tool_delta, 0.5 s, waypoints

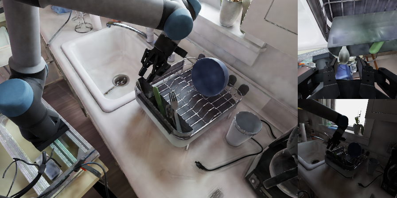R -11 490 489, -54 69 -48, 56 -14 -82, 42. Camera 683, 0 79 61, 100 0 0

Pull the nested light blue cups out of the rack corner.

R471603438505556491543
